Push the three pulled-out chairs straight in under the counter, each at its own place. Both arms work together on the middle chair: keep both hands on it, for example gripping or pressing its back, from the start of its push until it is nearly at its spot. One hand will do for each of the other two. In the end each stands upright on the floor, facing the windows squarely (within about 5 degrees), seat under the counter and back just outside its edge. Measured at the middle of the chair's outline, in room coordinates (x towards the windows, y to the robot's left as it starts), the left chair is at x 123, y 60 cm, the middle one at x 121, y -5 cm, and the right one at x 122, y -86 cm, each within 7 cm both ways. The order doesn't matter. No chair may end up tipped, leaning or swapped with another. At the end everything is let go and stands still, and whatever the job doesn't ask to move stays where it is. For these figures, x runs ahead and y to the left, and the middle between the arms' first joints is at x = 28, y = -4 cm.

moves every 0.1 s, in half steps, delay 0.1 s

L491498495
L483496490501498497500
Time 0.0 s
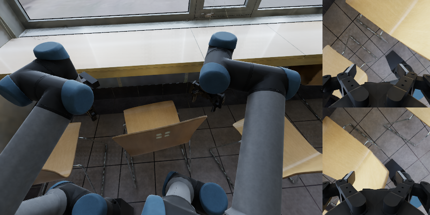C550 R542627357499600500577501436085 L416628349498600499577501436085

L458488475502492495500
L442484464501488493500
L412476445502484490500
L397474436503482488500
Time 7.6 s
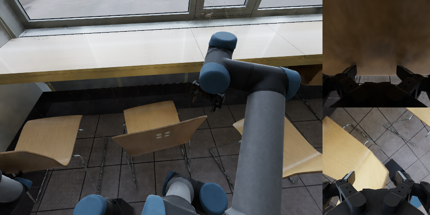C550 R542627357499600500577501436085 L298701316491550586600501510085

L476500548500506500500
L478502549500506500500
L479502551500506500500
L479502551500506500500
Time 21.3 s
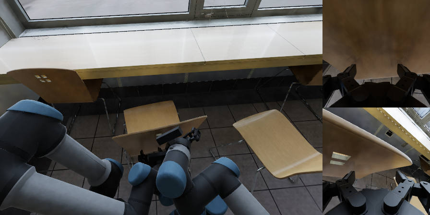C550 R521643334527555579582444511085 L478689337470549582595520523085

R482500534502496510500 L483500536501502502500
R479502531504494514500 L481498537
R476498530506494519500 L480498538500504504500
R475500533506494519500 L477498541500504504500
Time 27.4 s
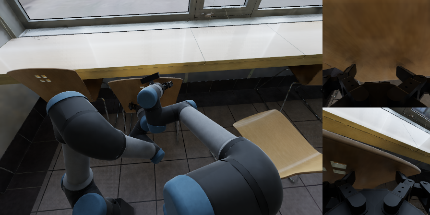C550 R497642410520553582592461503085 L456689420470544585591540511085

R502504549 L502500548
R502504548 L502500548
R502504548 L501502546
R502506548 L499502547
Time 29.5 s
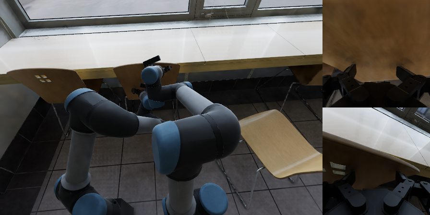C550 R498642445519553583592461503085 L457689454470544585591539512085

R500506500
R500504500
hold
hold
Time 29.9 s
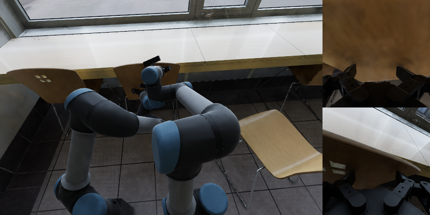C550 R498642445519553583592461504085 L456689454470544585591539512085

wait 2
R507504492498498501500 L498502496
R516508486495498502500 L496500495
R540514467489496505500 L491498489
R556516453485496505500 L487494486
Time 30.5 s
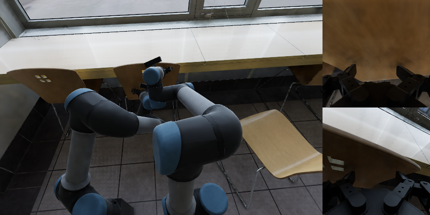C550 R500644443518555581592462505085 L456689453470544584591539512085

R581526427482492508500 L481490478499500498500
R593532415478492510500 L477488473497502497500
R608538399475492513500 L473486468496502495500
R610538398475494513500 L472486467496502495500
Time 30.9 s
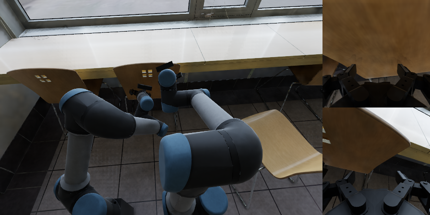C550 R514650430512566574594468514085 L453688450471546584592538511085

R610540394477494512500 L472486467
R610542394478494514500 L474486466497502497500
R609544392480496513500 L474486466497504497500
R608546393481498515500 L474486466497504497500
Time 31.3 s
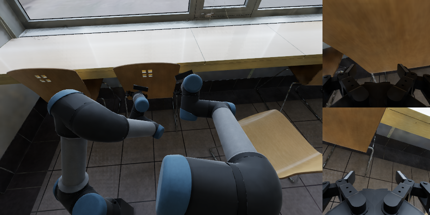C550 R534659412503578563595479522085 L448686444473548583593537509085

R605548392482498514500 L471486465497502497500
R605548392485498515500 L472486467497502497500
R602550391487500515500 L472486467
R602550391487502515500 L474488466497502497500
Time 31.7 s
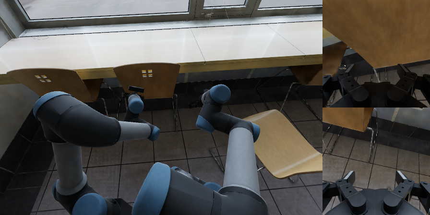C550 R554668392494584554596491525085 L443684438475551582593535507085

R599550388487504515500 L474488466
R598550386489504514500 L474490466497502497500
R593550384493504514500 L476492467
R592550382495504513500 L476492467498502496500
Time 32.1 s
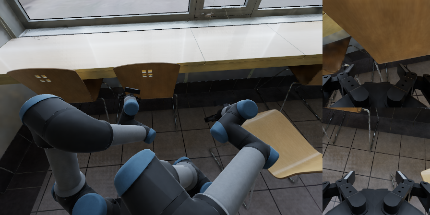C550 R572678372487587547597502523085 L439683432476553582594534505085

R586550378497506512500 L480492470
R582548376499506512500 L480494470
R578546371501506513500 L482496471
R577544369503506512500 L482496471
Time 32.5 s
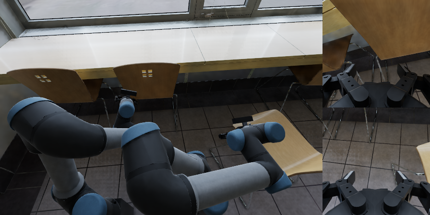C550 R588687350481587546597511519085 L435682427477553581594533504085

R574542366505508511500 L484498474503500501500
R571540365509508509500 L486498473
R573538364511508510500 L487500475503498503500
R576536365513506510500 L489502474503498503500
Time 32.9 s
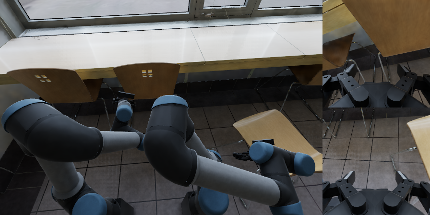C550 R601694325477583550597518515085 L432682423477553582594534505085

R584532368514504507500 L489504476505498502500
R590528372518504505500 L490504474505498502500
R604524384521502504500 L490504474505496502500
R616520391523500503500 L490506474503496503500
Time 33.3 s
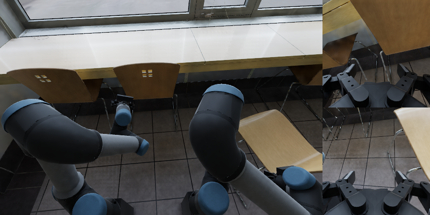C550 R616700302475576559597521514085 L430683418475550583593535507085

R633514414524496500500 L490506474503498503500
R642510430525496498500 L490506474504498505500
R652504463526492495500 L490506474506498504500
R657500483527490492500 L489506474503498503500
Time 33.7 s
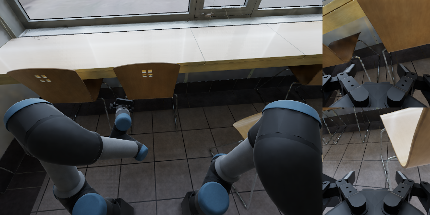C550 R640703287473566570596519519085 L429684414472547584592537510085

R660496514525488491500 L489506476503498503500
R656494531524488489500 L492504477
R647492550519488489500 L494504481
R640490558517488488500 L494504481503498501500
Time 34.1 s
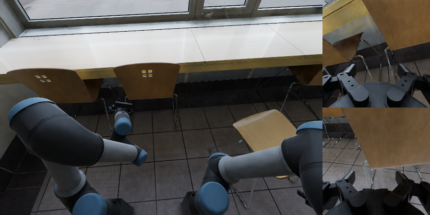C550 R668703289472556578596510528085 L427686410471545584592538511085

R614492559513490490500 L493502485
R594494552509490491500 L497502488
R560496537506494495500 L497502493
R542496525503496497500 L499500494
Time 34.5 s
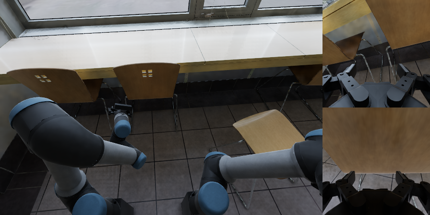C550 R688701298470551581594502534085 L426686408470544584591539513085

R517498514 L498500496
R508498507
R502498504
hold
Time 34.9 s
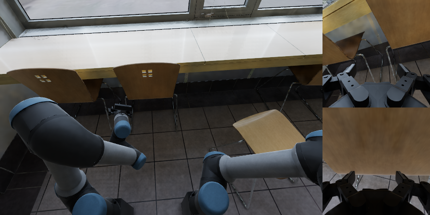C550 R692701301470551581594500535085 L426686408470544584591539513085

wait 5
R497500508
R495502513
R487502530502498499500
R483500540
R480498548
R482498548
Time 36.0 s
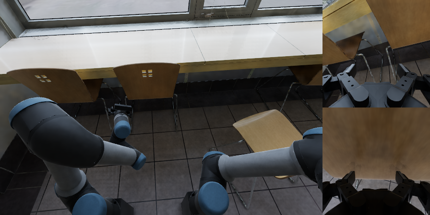C550 R689702306469550581593500536085 L426686407470544584591539513085

R484496538
R485496531
R484494523502502499500
R481494522
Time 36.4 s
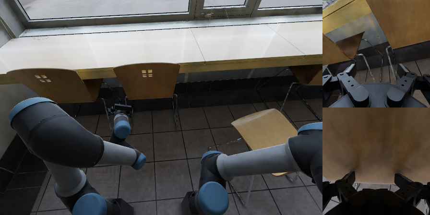C550 R687702312469550581593500536085 L426686407470544584591539513085

R476494524500504500500
R474494525500506500500
R467494530500506500500
R466494533500506500500
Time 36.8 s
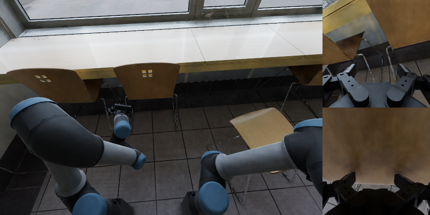C550 R683702316471550582594500533085 L426686407470544584591539513085

R462496537500506500500
R461496539500508500500
R456494544502508499500
R456494544500508500500
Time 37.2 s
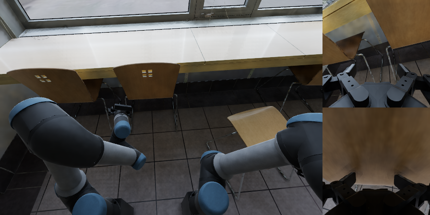C550 R677702322475550583596500529085 L426686407470544584591539513085

R455494546500508500500
R457494546499508498500
R458494549501508497500
R458496549502508499500
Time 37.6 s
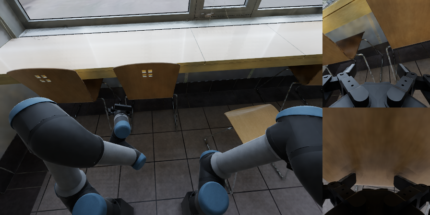C550 R669702329479550584597500524085 L426686407470544584591539513085

R459496551500508500500
R458496549500508500500
R461494550500508500500
R464496551500508500500
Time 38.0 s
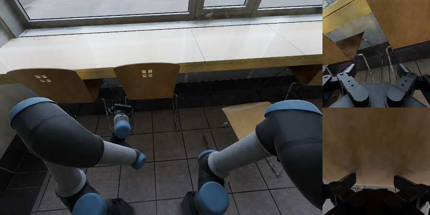C550 R662702338484550585598500519085 L426686407470544584591539513085

R465496553500508500500
R465496555500508500500
R465494555502508499500
R468496556502506499500
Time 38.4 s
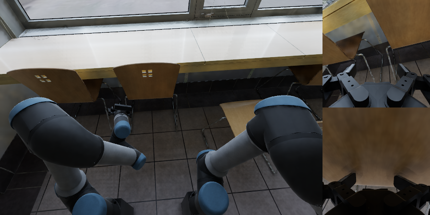C550 R657702347488550586599501514085 L426686407470544584591539513085

R470496555502506499500
R472496556500506500500
R474494555500506500500
R474494555499506498500
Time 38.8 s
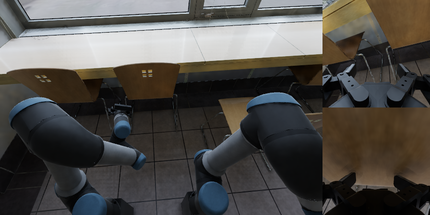C550 R652702356491550586600501510085 L426686407470544584591539513085

R478496554501506497500
R480498553
R482498554503504501500
R482498554501504502500
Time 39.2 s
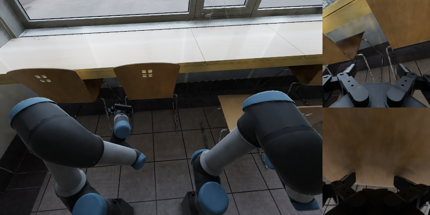C550 R648701365495550586600499506085 L426686407470544584591539513085

R483498556
R485500555500504500500
R488500556
R489500553500504500500
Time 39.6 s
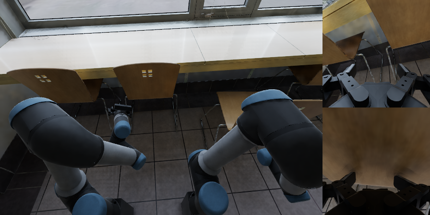C550 R646701375497550587600500503085 L426686407470544584591539513085

R492500541
R493500529
R498500514
R499500507
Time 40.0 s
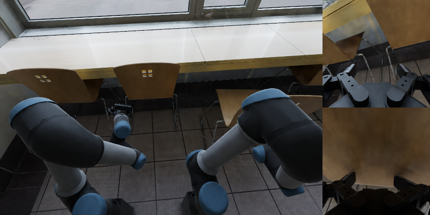C550 R645701382498550587600500502085 L426686407470544584591539513085

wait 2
R502498504
R503498507
R508500514
R511500519
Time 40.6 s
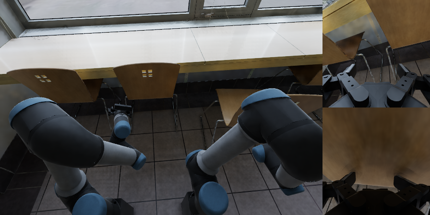C550 R645701383498550587600500502085 L426686407470544584591539513085

R515500524
R517498528500498500500
R518498531
R520498535500496500500
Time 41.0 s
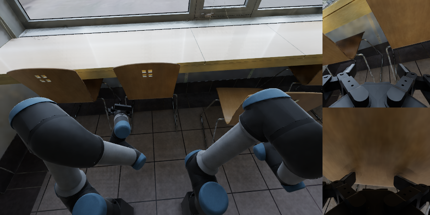C550 R648701387498550587600500503085 L426686407470544584591539513085

R522498540
R524498544502496499500
R526498548502496499500
R527498549
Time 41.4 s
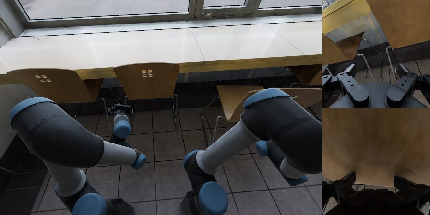C550 R652701394496550587600500505085 L426686407470544584591539513085

R525498552500496500500
R524498553
R524498553500496500500
R524498555499496498500
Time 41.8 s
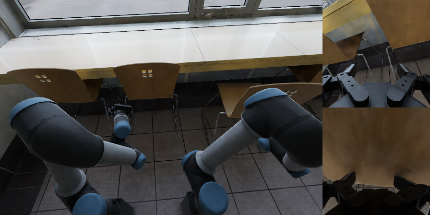C550 R657701403494550587600501507085 L426686407470544584591539513085

R524500555
R522500554500496500500
R520500555
R520498555500496500500
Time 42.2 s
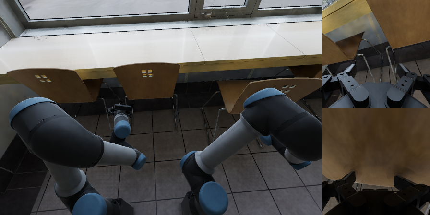C550 R661701413492550586600500509085 L426686407470544584591538513085

R518498555
R518498555500496500500
R516500554
R515500553
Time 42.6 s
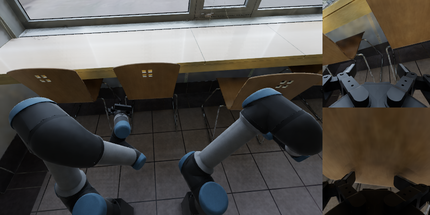C550 R665701422491550586599500511085 L426686407470544584591538513085

R508500538500498500500
R506498528
R501498513
R499498507
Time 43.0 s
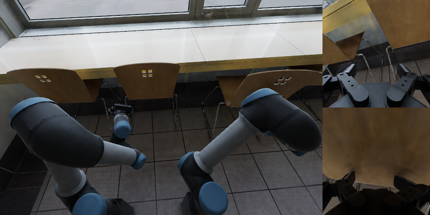C550 R667701428490550586599501512085 L426686407470544584591538513085

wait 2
R502500504
R503500507502498499500
R510500513
R512498517500496500500
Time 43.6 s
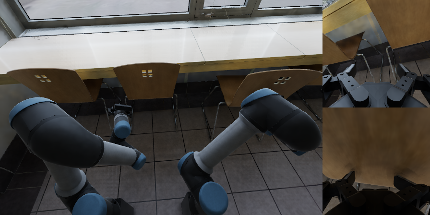C550 R667701429489550586599500512085 L426686407470544584591538513085

R516498521500496500500
R517498523499494498500
R521500528
R523500531500494500500
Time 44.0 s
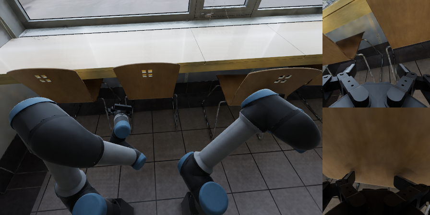C550 R670701433487550586599500514085 L426686407470544584591538513085

R524498540500494500500
R524498544500494500500
R520498550502494499500
R519500553
